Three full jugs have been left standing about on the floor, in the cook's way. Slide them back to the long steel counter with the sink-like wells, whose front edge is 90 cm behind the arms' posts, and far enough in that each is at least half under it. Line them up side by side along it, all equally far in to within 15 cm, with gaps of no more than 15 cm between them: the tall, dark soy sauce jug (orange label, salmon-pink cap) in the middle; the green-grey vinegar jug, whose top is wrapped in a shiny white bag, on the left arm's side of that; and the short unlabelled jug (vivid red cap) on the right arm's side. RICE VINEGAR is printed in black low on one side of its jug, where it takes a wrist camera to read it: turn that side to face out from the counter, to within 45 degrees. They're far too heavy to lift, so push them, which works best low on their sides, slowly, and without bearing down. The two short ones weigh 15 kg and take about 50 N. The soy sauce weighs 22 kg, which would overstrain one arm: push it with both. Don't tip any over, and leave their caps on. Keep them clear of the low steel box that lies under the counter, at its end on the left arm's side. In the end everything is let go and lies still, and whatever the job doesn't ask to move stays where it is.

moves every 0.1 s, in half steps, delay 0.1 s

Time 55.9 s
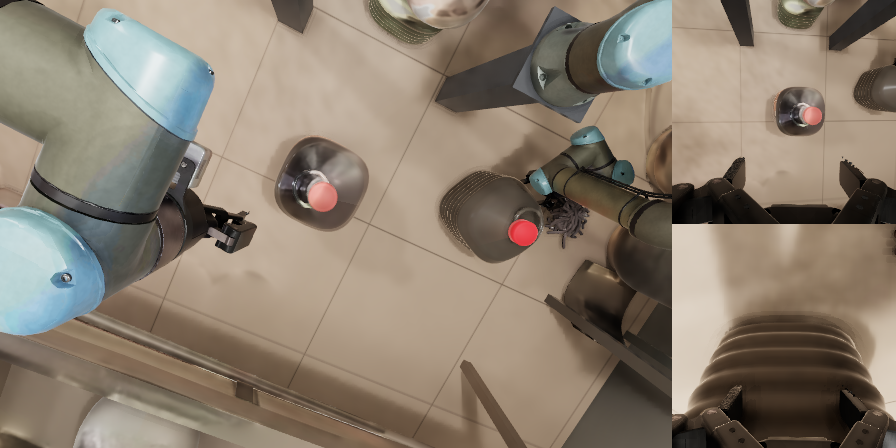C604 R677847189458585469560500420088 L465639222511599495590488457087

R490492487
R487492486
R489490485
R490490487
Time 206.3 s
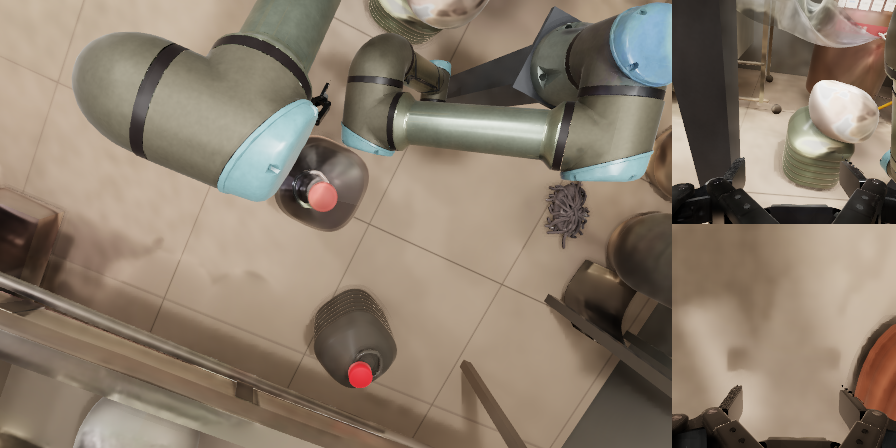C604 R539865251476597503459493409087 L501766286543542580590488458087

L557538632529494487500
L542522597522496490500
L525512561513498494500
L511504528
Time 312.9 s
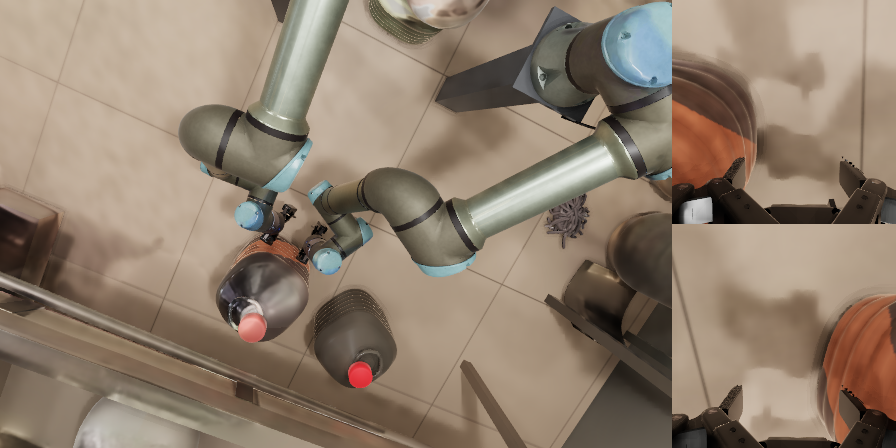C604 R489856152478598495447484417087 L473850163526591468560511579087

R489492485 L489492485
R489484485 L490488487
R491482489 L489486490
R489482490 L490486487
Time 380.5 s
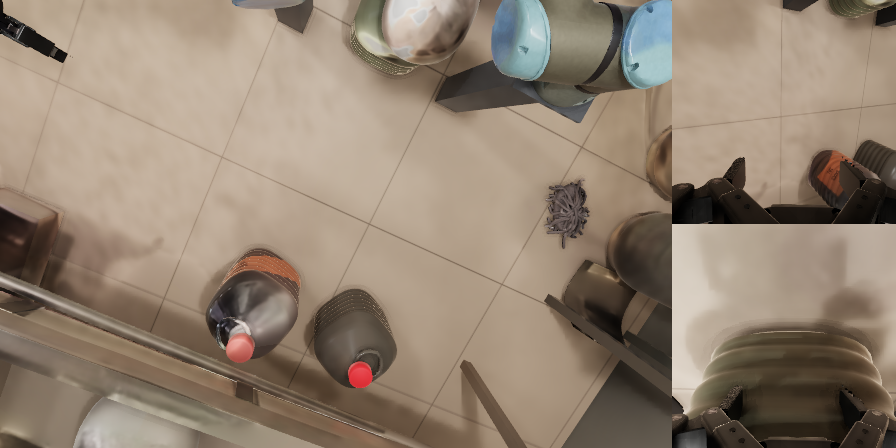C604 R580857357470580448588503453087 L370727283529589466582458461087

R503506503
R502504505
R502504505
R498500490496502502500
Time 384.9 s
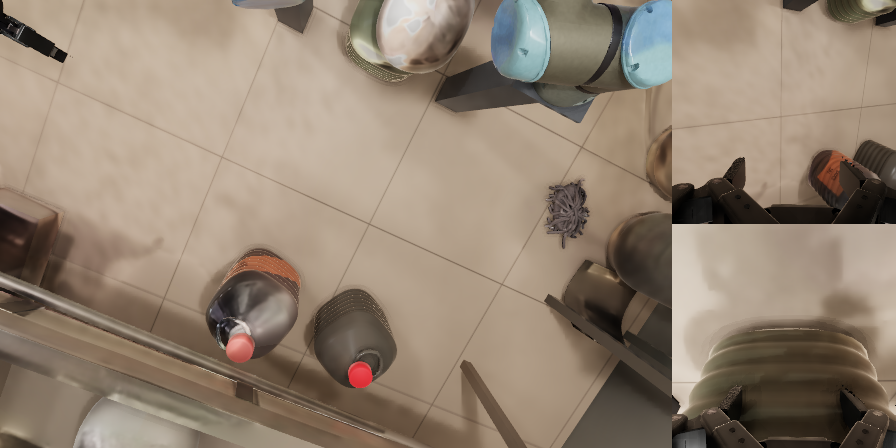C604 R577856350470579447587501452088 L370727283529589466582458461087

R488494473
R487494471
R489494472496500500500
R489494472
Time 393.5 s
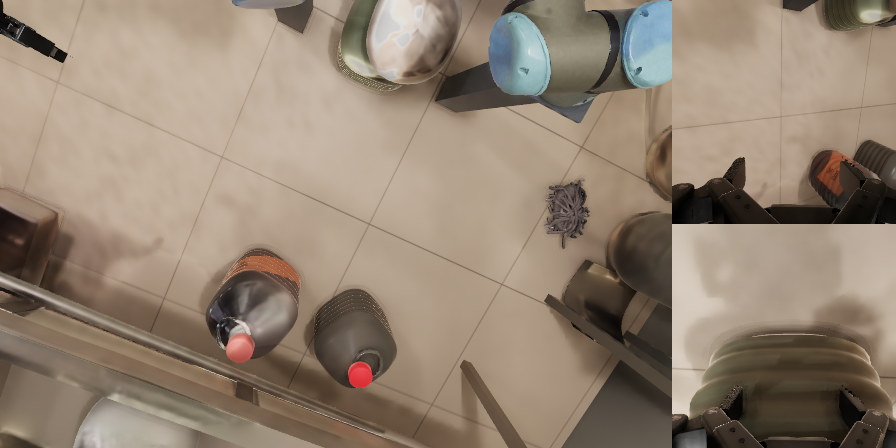C604 R567858344476580444592500461087 L370727283529589466582458461087

R484494465
R488496464
R481494463
R500500500500500500500
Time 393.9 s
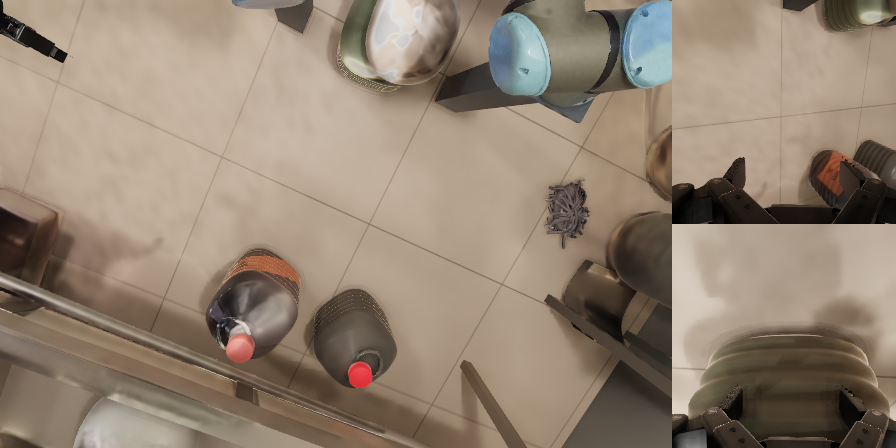C604 R567858343476580444592500461087 L370727283529589466582458461087

R500500500
R507502501
hold
hold
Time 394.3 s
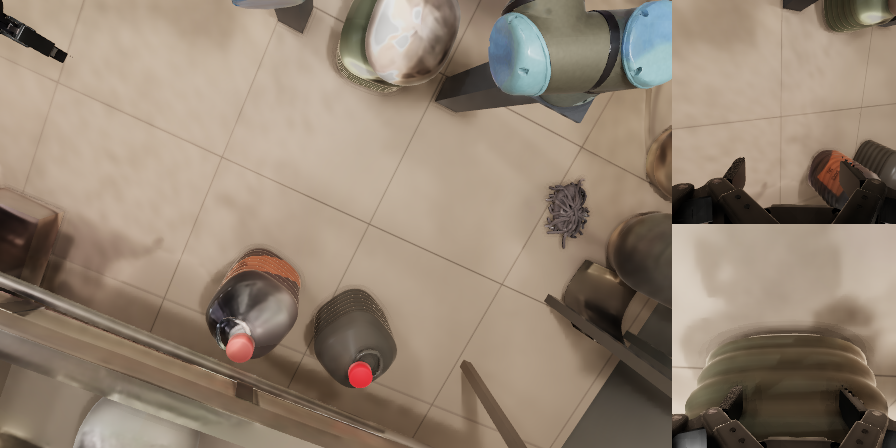C604 R567858343476580445592500461087 L370727283529589466582458461087

R495498494496498500500
R490498483494496501500
R488498483
R490498483
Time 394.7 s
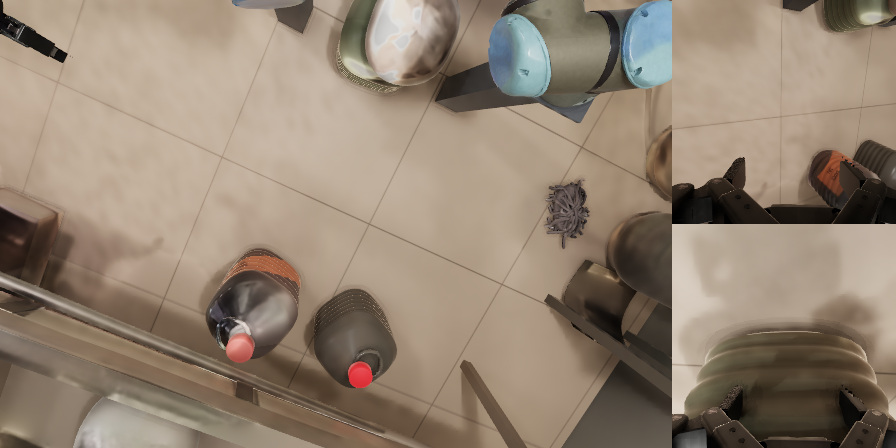C604 R566858342477579443592500462088 L370727283529589466582458461087

R491496480
R487496477
R489496472
R486494473
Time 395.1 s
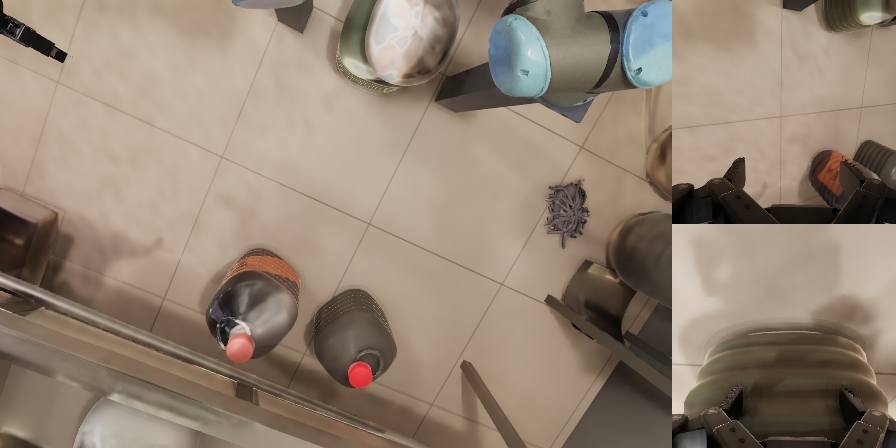C604 R566858343477579444592500462087 L370727283529589466582458461087

R500500500500500500500
R500500500
R508502503
R503500503
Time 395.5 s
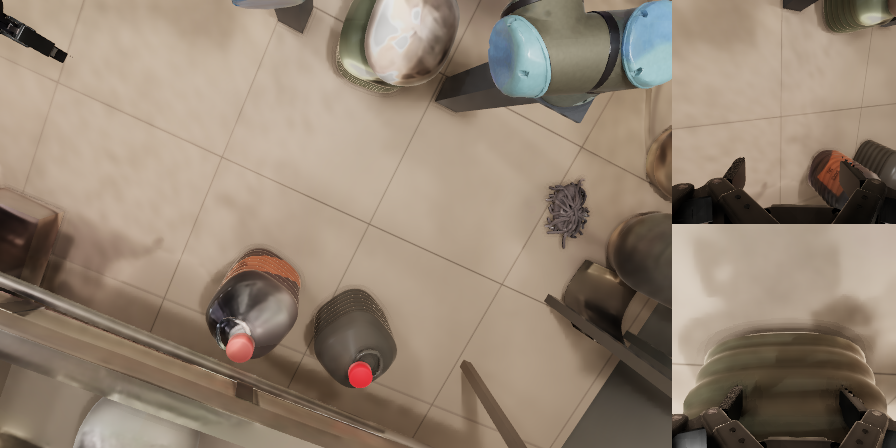C604 R566858342477580444592500462087 L370727283529589466582458461087

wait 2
R495498494498500501500
R488498483496498502500
R487498482
R490498483
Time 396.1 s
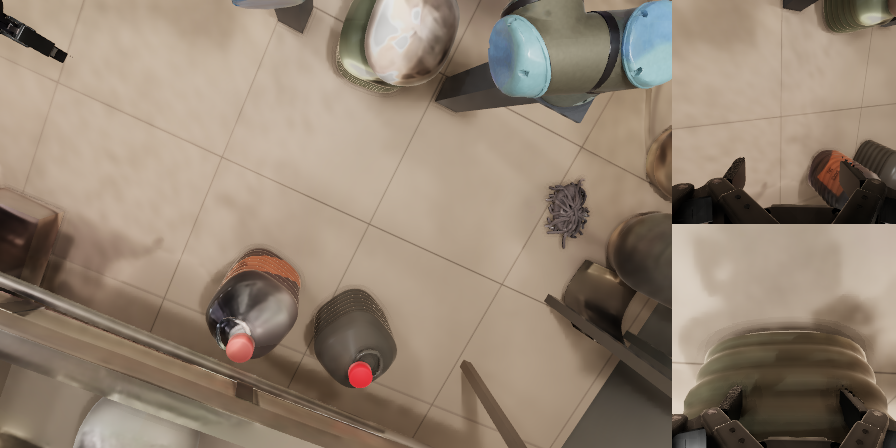C604 R565858342477579443593500463088 L370727283529589466582458461087

R490496478
R486496478
R486494469
R484494470
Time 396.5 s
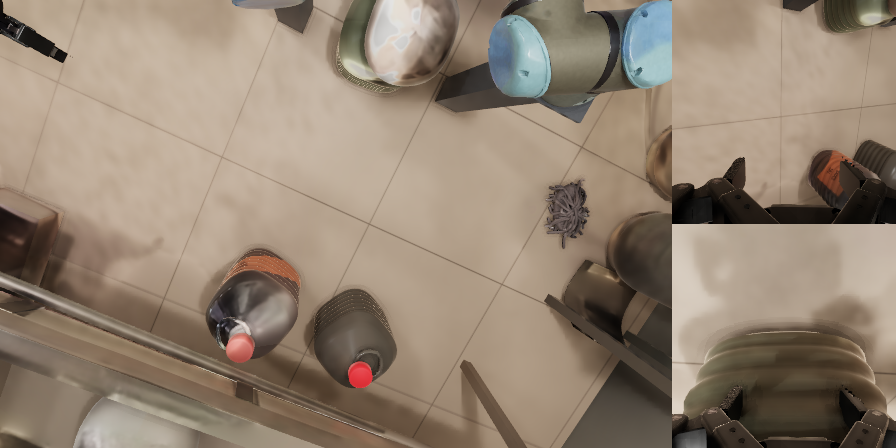C604 R565858342478580444593500463088 L370727283529589466582458461087

R490496467
R488494468
R488496459
R483494462
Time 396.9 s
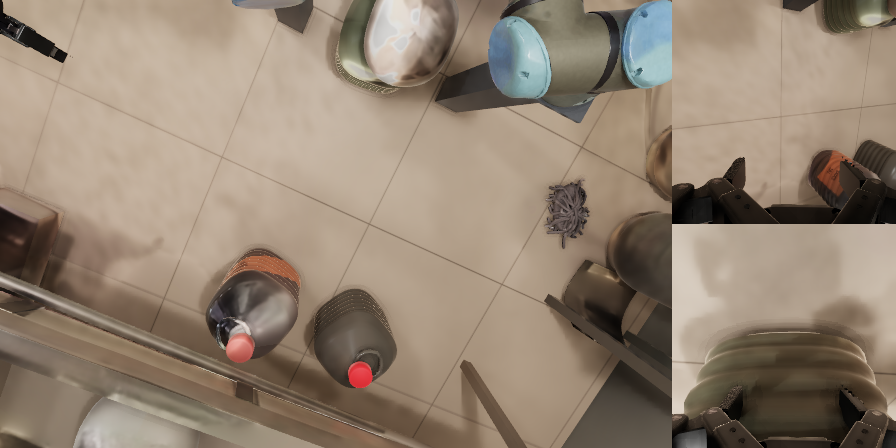C604 R565858341478580444593500463087 L370727283529589466582458461087

R488496459
R482492460
R500500500500500500500
R500500500
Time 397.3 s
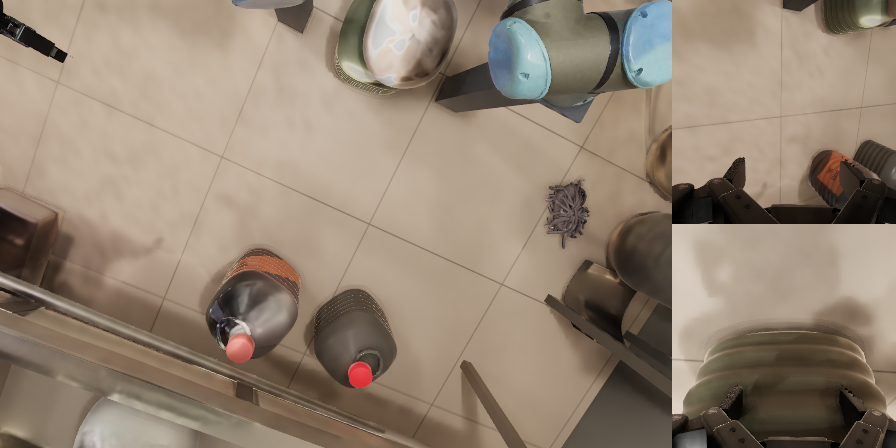C604 R564857341478580445593500463087 L370727283529589466582458461087

R506506504
R502504504
R502504505
hold
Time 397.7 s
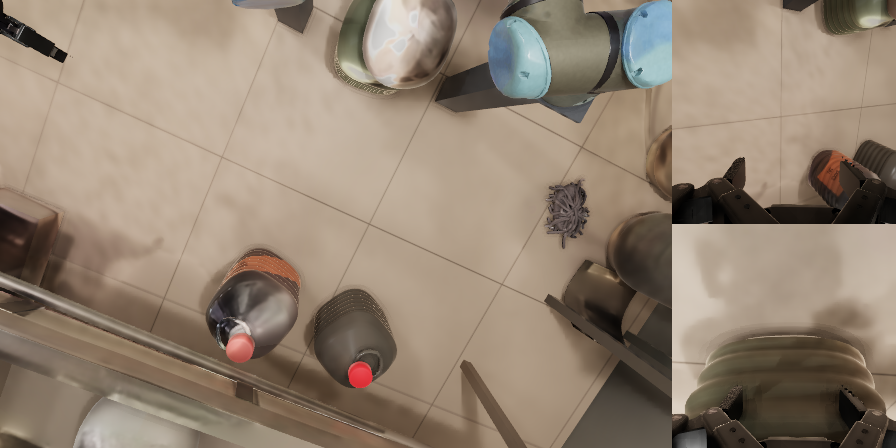C604 R565858341477580445593500463087 L370727283529589466582458461087

hold
R496498491496498500500
R489496481494498501500
R489496481
R492498486
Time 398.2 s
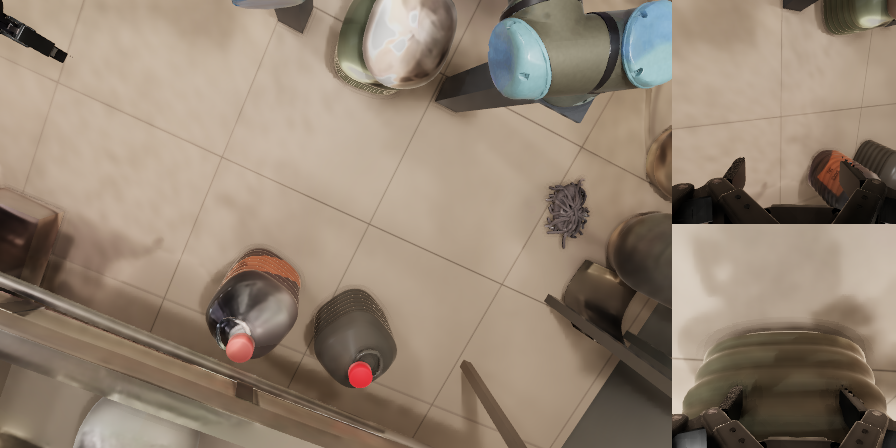C604 R564858340478579443593500463088 L370727283529589466582458461087

R493496484
R491496480
R492496477
R490494474
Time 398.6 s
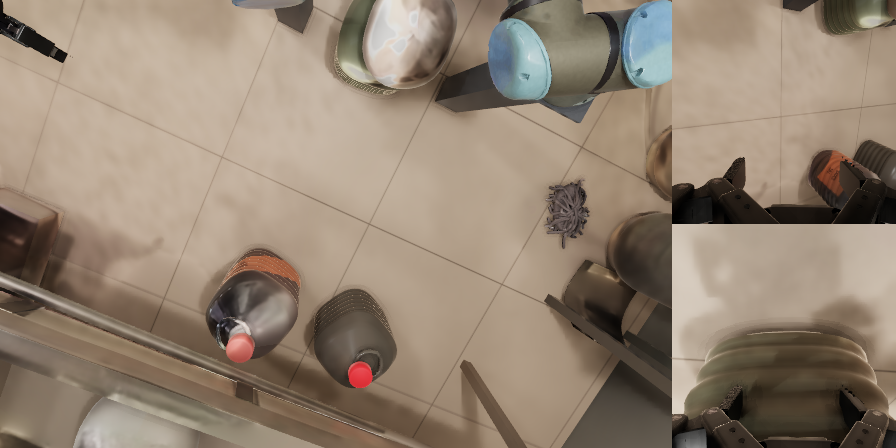C604 R564858340478580444593500463088 L370727283529589466582458461087

R489494466
R488492468
R486494460
R484492464
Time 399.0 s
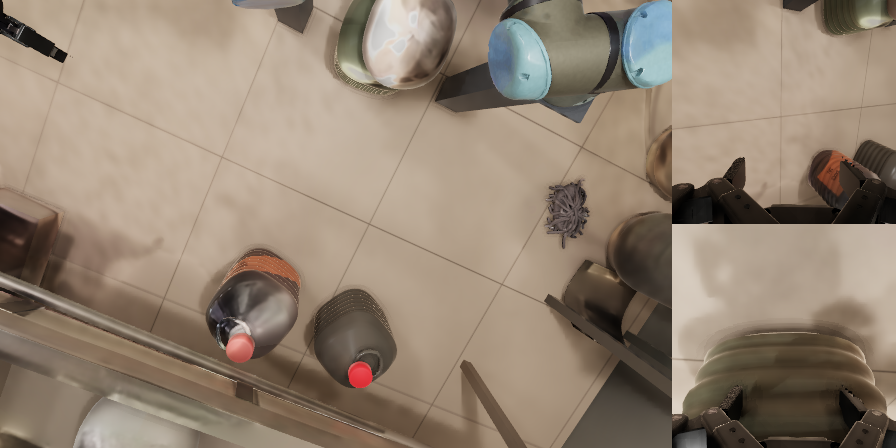C604 R563858340478580444593500464088 L370727283529589466582458461087

R487496462494500501500
R484494464
R500500500500500500500
R500500500
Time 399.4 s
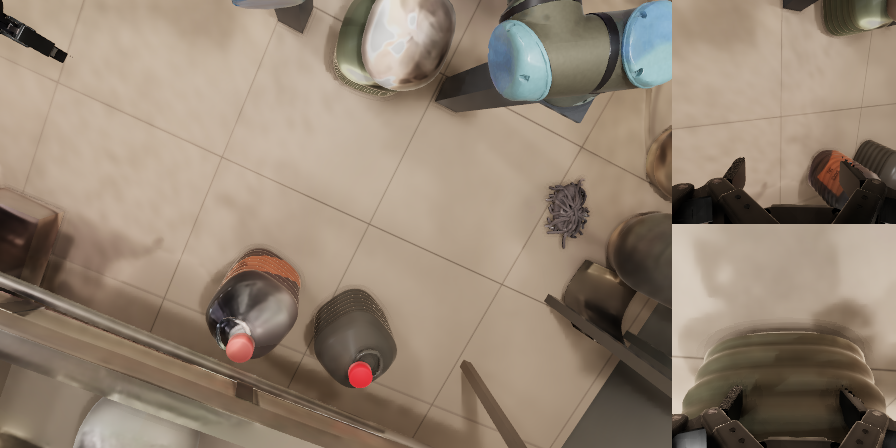C604 R563858339478580444593500464088 L370727283529589466582458461087

R508506507
R505504506
R502504505
R496498491496498500500
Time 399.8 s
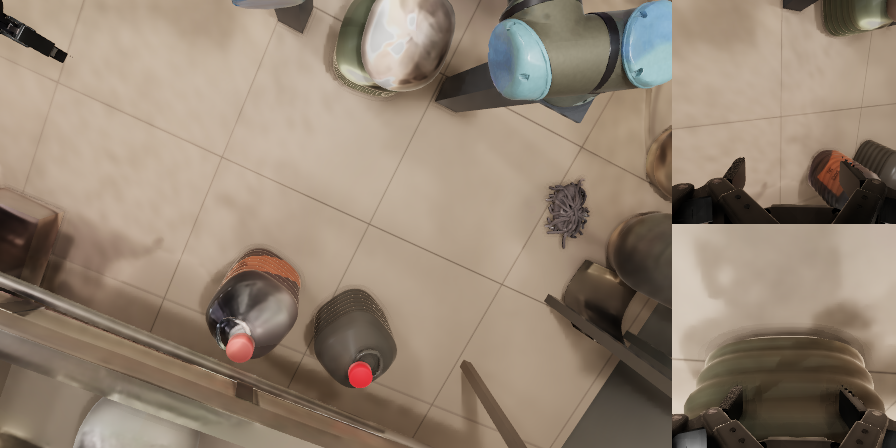C604 R564858340478580445593500464087 L370727283529589466582458461087

R489496481494498501500
R487496482
R490498487
R491498484
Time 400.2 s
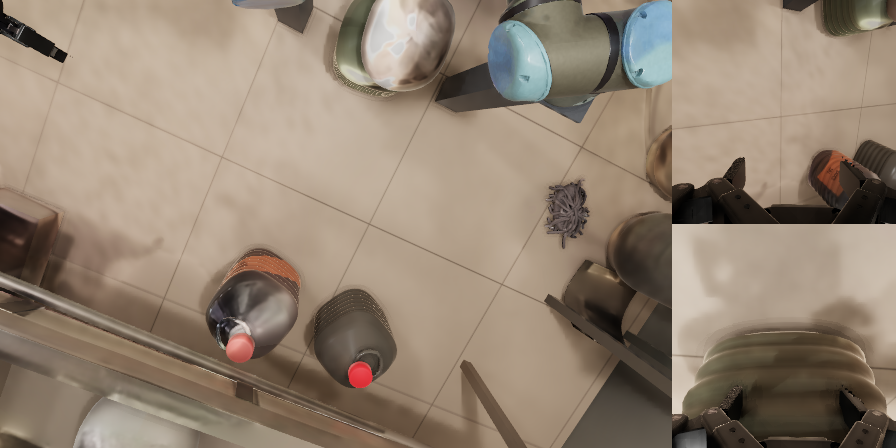C604 R563858338478579443593500464088 L370727283529589466582458461087

R489496481
R492496477
R488496474
R490496467
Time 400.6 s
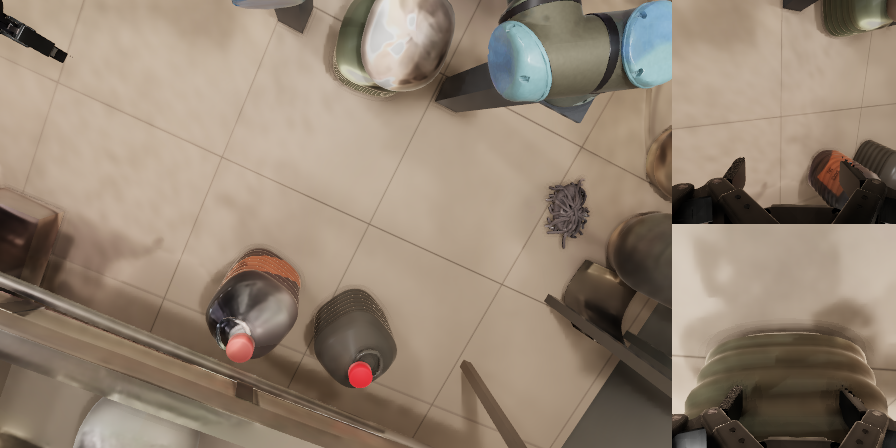C604 R563858338478580443593500464088 L370727283529589466582458461087

R486494469
R491494471
R488494468
R500500500500500500500
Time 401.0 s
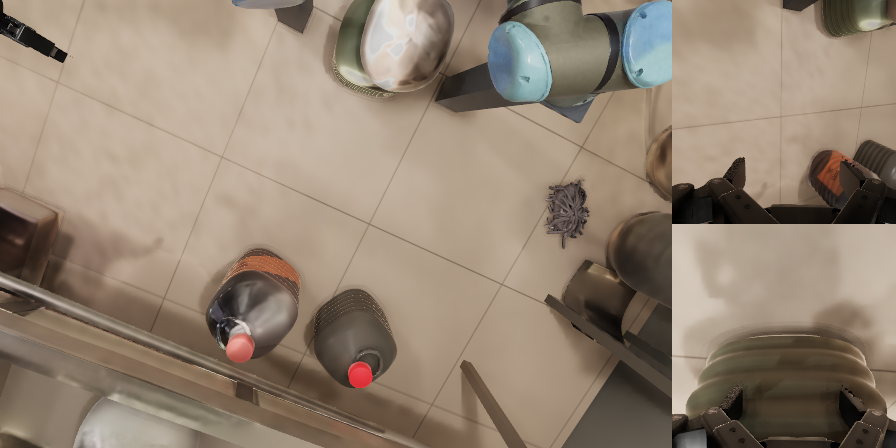C604 R562858338479580444593500465087 L370727283529589466582458461087

R500500500
R508506507
R505504506
R502504505
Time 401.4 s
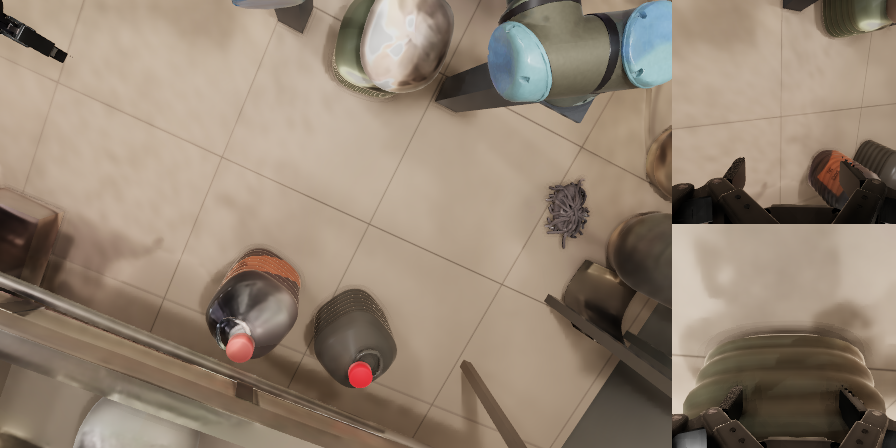C604 R562858339479580444593500464087 L370727283529589466582458461087

R496498491496500500500
R490496483494500501500
R487496482
R490498487
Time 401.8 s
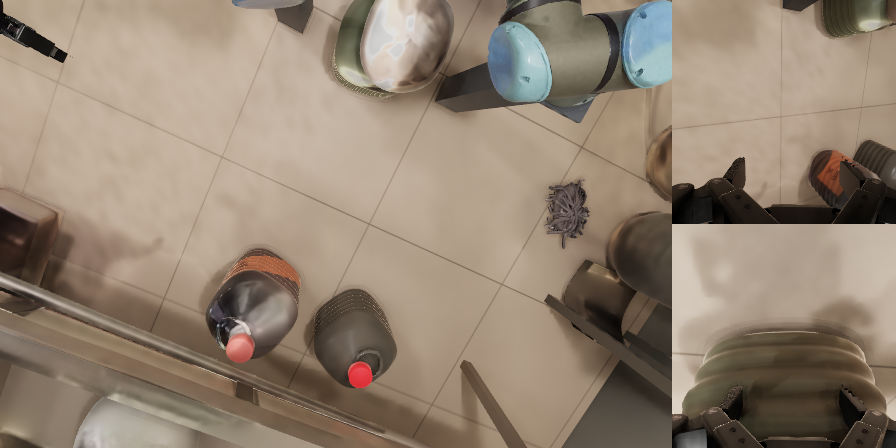C604 R562858337479579443594500465088 L370727283529589466582458461087

R491498484
R492496482
R491496475
R489496476
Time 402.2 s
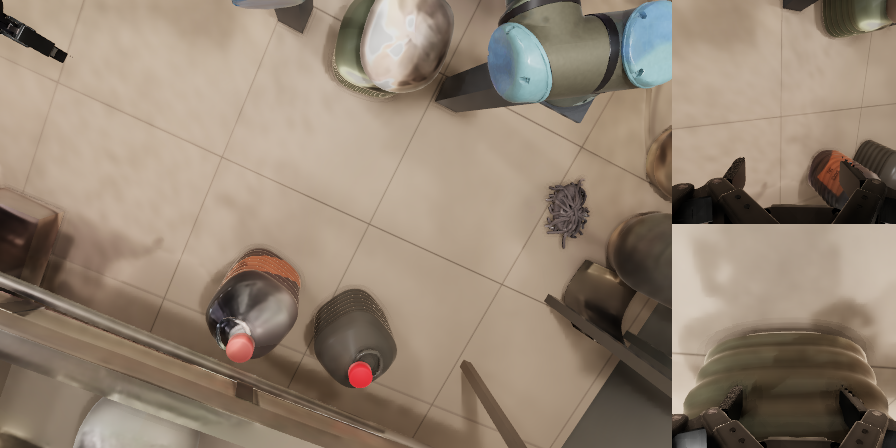C604 R561858338479580443593500464087 L370727283529589466582458461087

R490496467
R486494469
R489494466
R484494465
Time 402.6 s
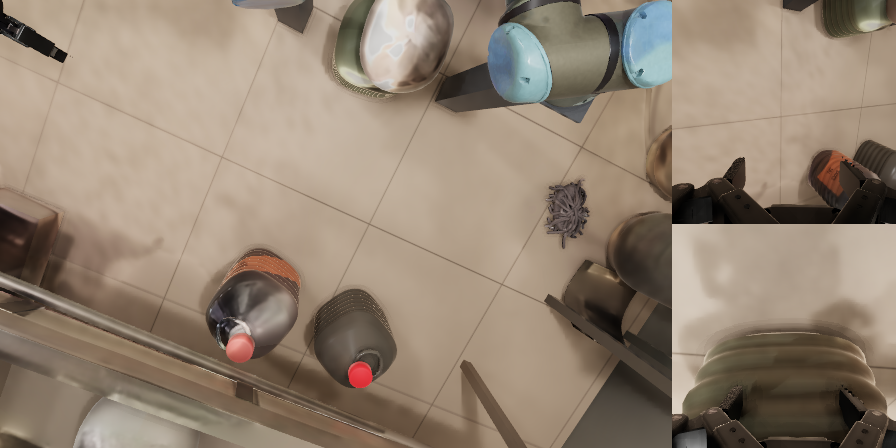C604 R561858337479580444594500465088 L370727283529589466582458461087

R487494462494498501500
R482492464
R484492455492498501500
R482492460495500502500
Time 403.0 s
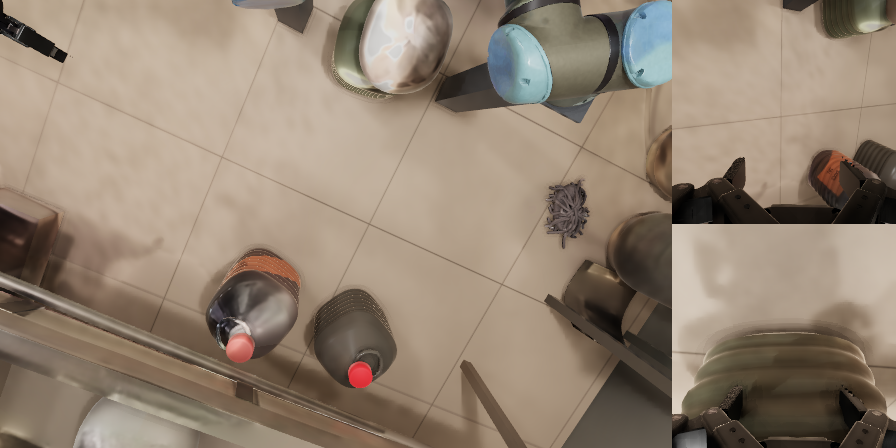C604 R561858336479580444594500465087 L370727283529589466582458461087

R500500500500500500500
R500500500
R506502499
hold
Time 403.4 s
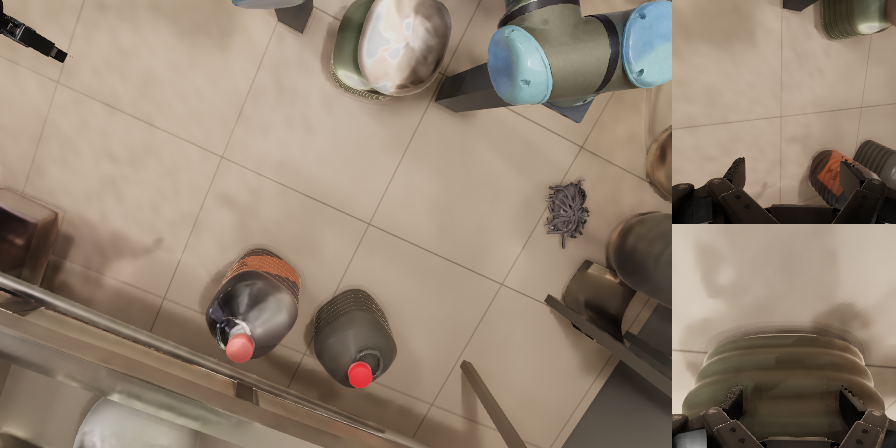C604 R560858336480580444594500465087 L370727283529589466582458461087

hold
R494498492496500500500
R489496481492500501500
R487498482
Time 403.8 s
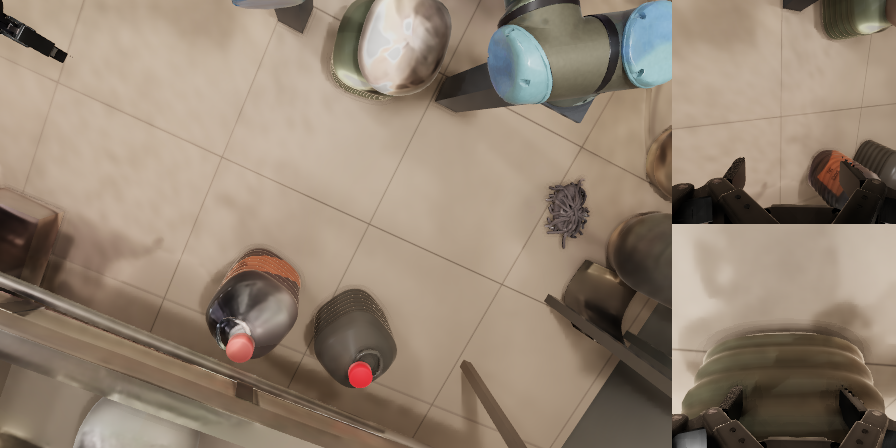C604 R560858335480579443594499465088 L370727283529589466582458461087

R490498483
R490496478
R488496474
R486496473
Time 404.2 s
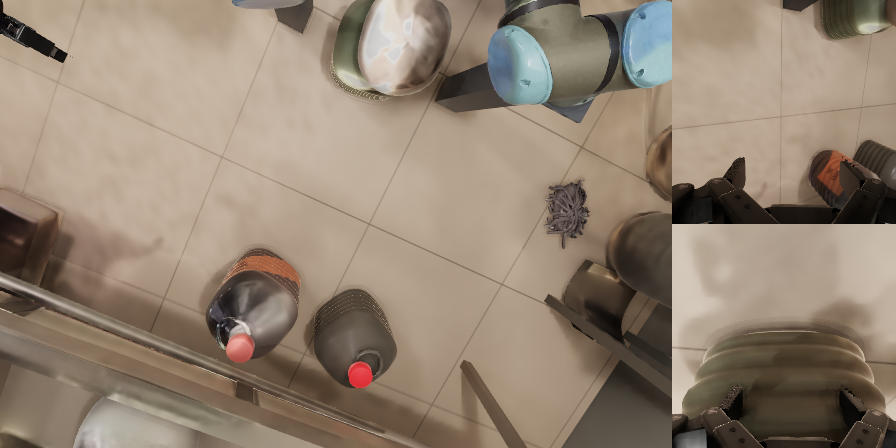C604 R560858336479579443594500465087 L370727283529589466582458461087

R486496465
R481496467
R486496460
R481494463
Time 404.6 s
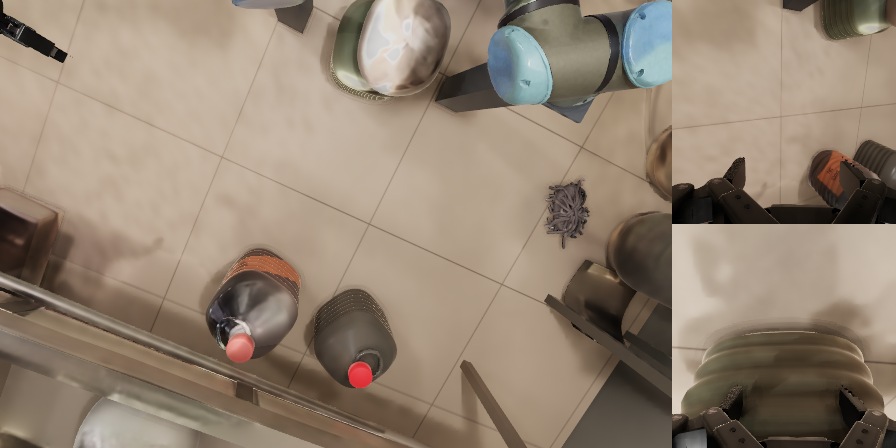C604 R559858335479580443594500465087 L370727283529589466582458461087

R500500500500500500500
R500500500
R506506504
R502504505
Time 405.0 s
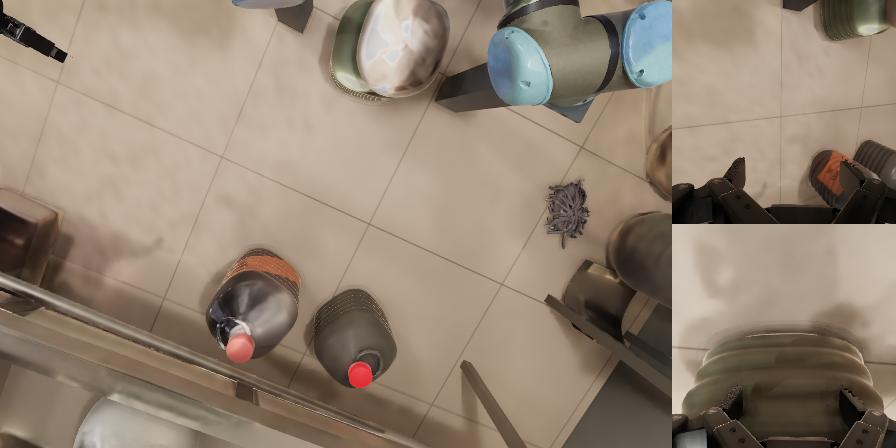C604 R560858334479580443594500465087 L370727283529589466582458461087

R502504505
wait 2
R495498494498498501500
R491496484
R487496482
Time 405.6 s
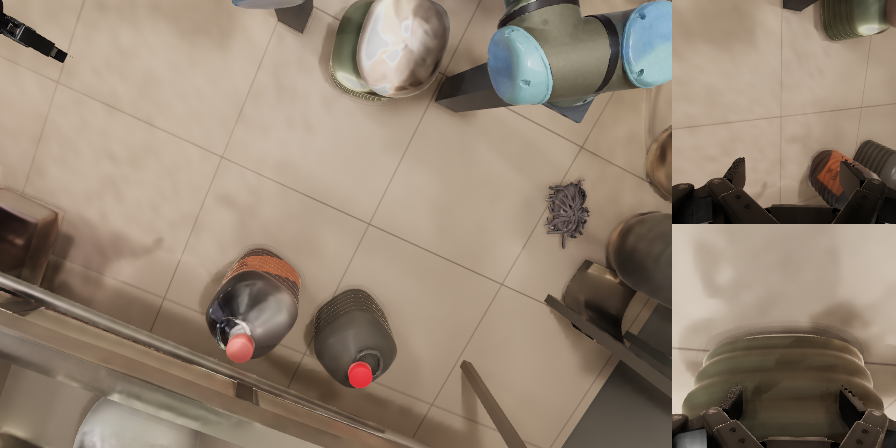C604 R559858334479579443594500466087 L370727283529589466582458461087

R490498487
R491496484
R493496479
R492496477
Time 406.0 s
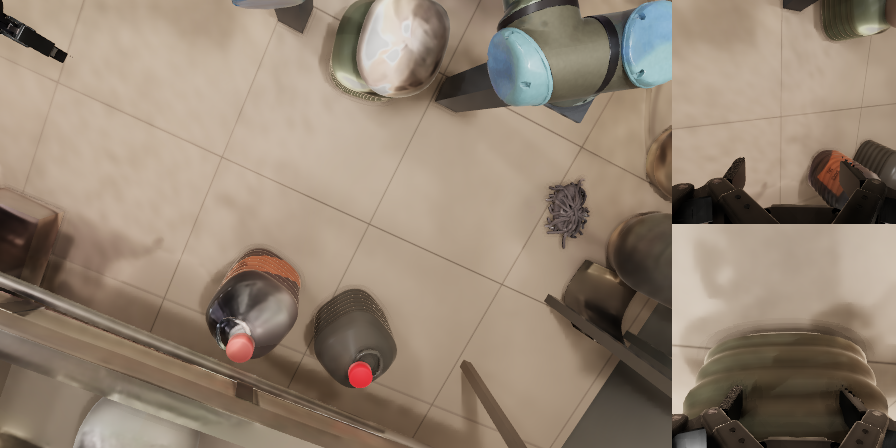C604 R558858334480580444594500466088 L370727283529589466582458461087

R492496473
R487494471
R500500500500500500500
R500500500
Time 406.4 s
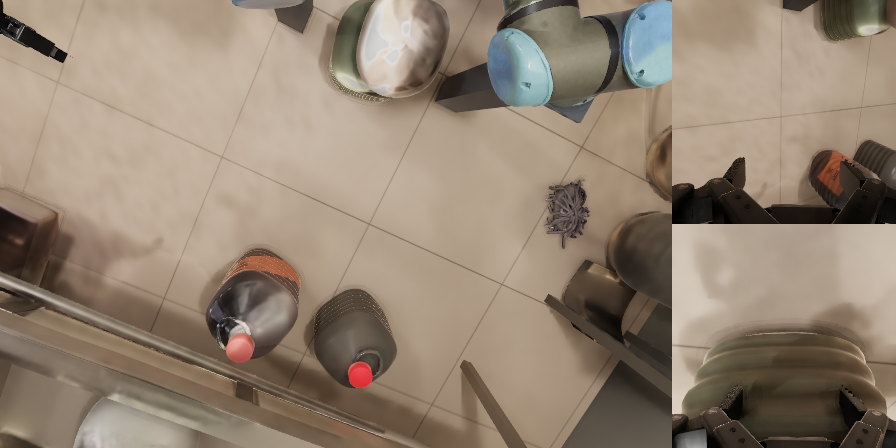C604 R559858334480580444594500466087 L370727283529589466582458461087

R507506506
R500504504
R502504505
R494498492496498500500
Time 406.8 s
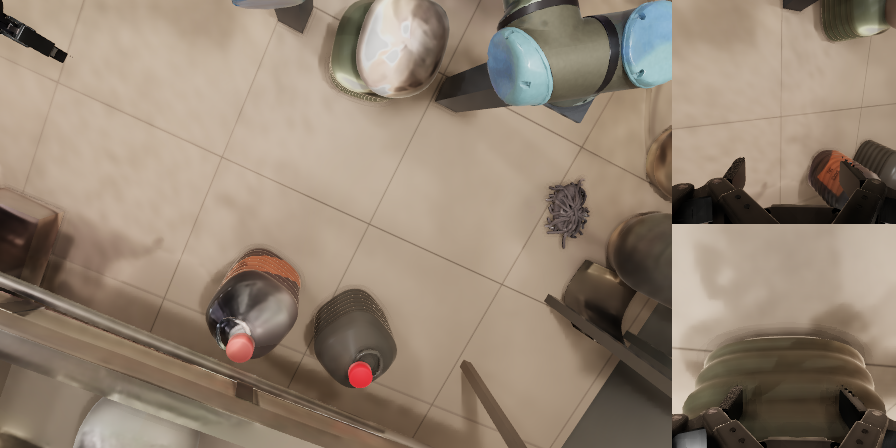C604 R559859335480580444594500466087 L370727283529589466582458461087

R490496483494498501500
R487496482
R490496487
R491496484
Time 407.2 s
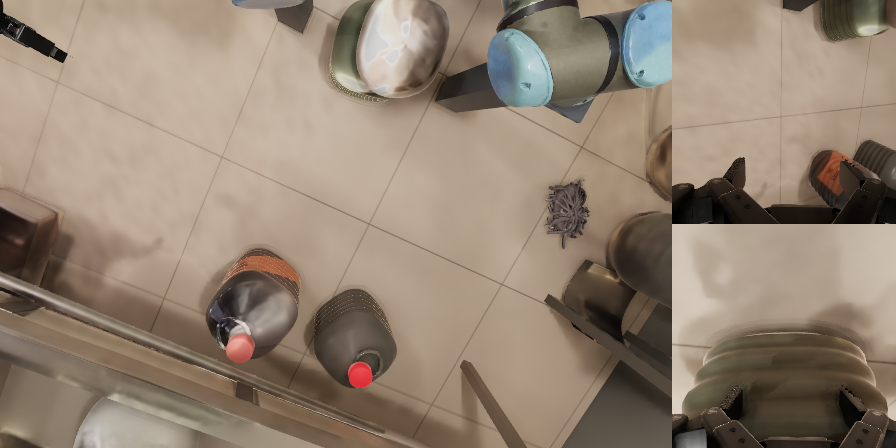C604 R558859334480580443594500467088 L370727283529589466582458461087

R493496479
R490496474
R488494474
R490494467
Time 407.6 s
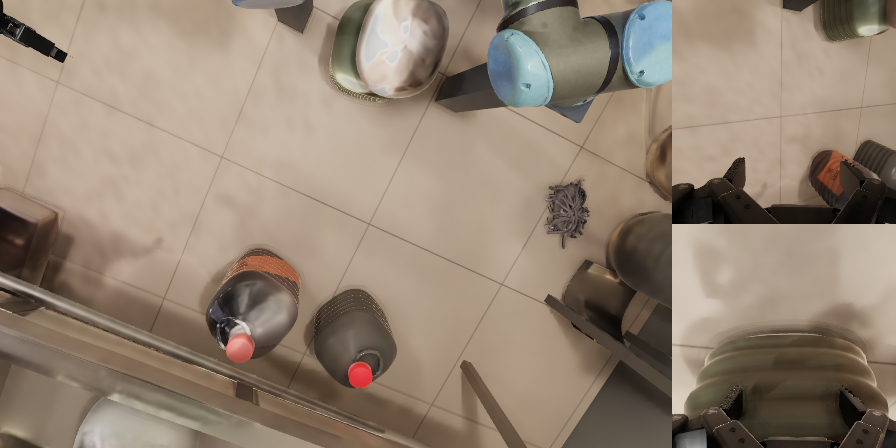C604 R558859334480580443594500467087 L370727283529589466582458461087

R483494468
R485496463
R482494464
R500500500500500500500
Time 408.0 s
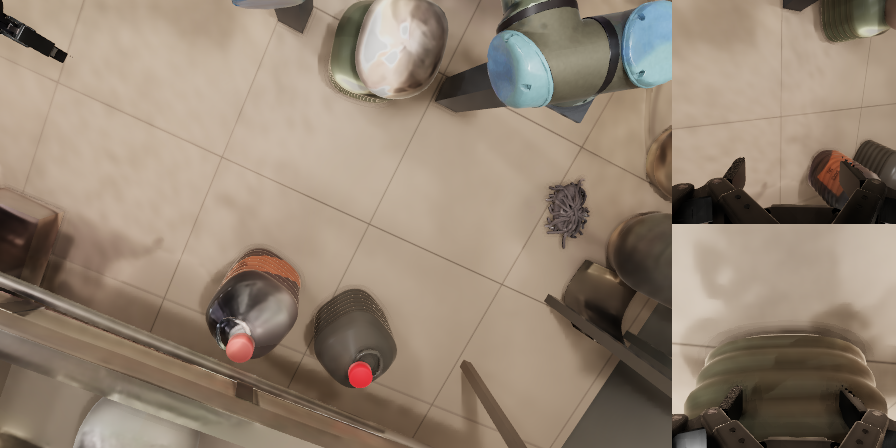C604 R558859333481580443594500467087 L370727283529589466582458461087

R500500500
R508506503
R502504504
R502502505
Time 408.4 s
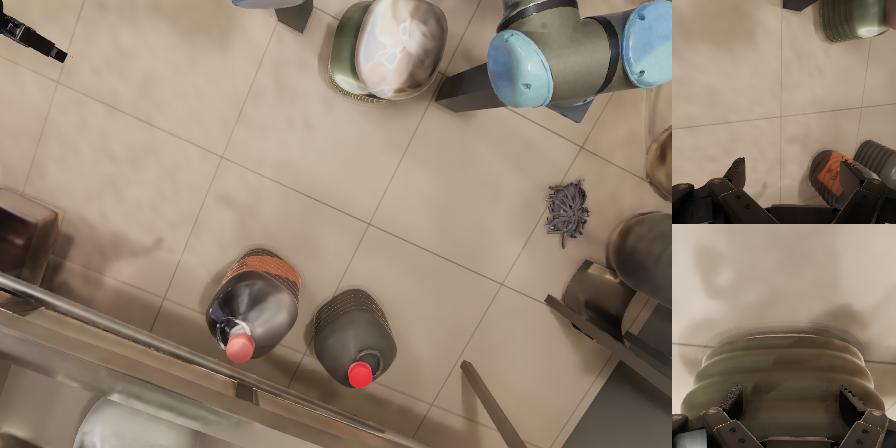C604 R558859333480580444594500467087 L370727283529589466582458461087

R494498492496498500500
R488496483494498501500
R486496484
R490496487
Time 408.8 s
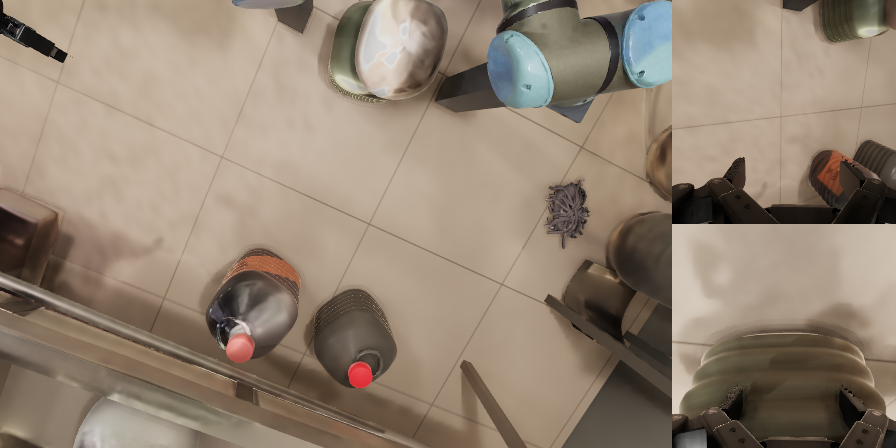C604 R557859333481579442595499468087 L370727283529589466582458461087

R493496484
R493496479
R490496474
R488496474
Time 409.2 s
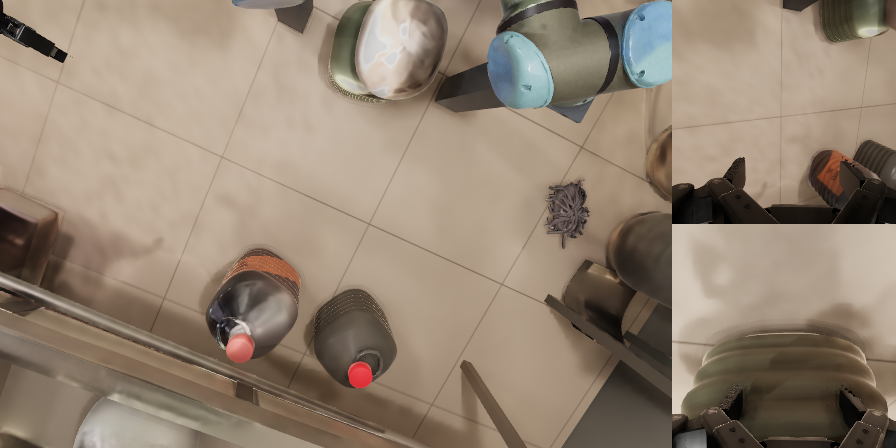C604 R557859333481579442595500468088 L370727283529589466582458461087

R490496467
R488494468
R489494461
R484492465
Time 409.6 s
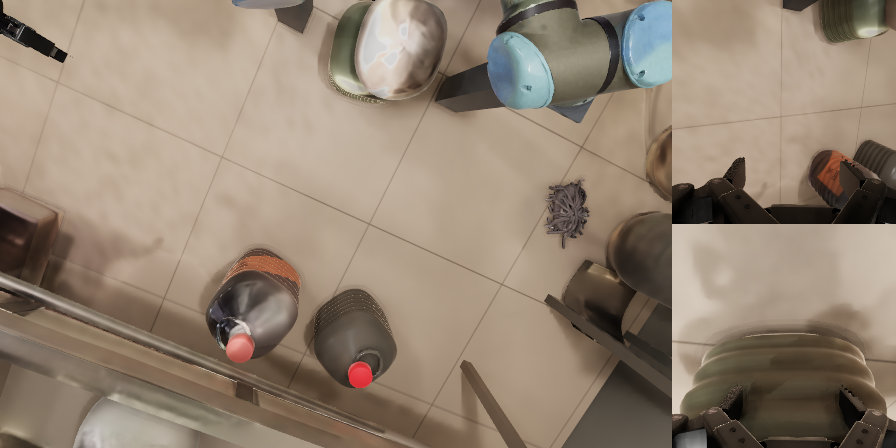C604 R557859333481580443595500468087 L370727283529589466582458461087

R500500500500500500500
R500500500
R508504503
hold
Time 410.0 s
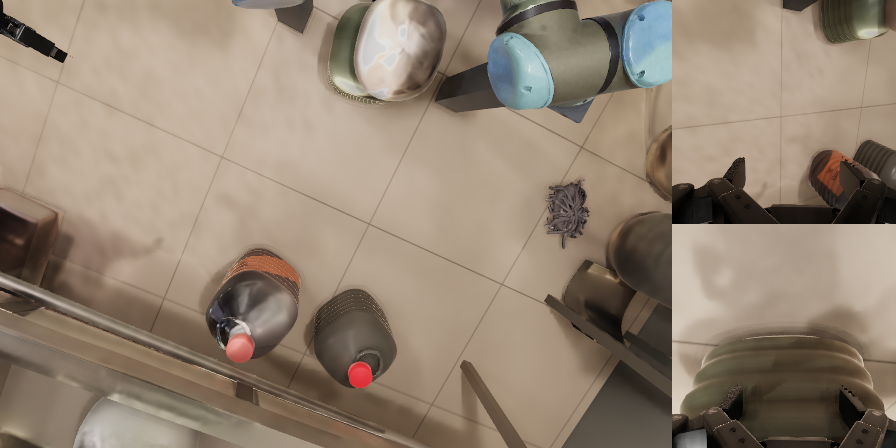C604 R557859332481580443595500468087 L370727283529589466582458461087

hold
R494496492496500502500
R488496483495498502500
R488496483
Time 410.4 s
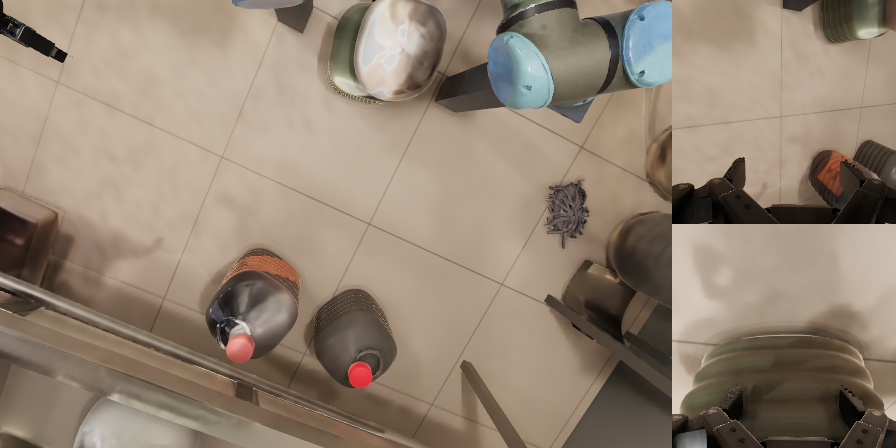C604 R557859332481580443595500468088 L370727283529589466582458461087

R489498485
R492496482
R493496479
R494494476
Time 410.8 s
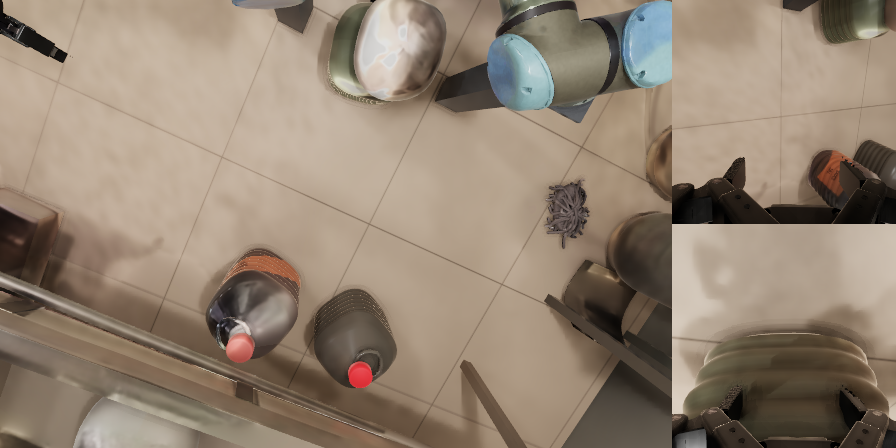C604 R556859332481580443595500469088 L370727283529589466582458461087

R492494473
R493494470
R495494469
R495494469494500501500
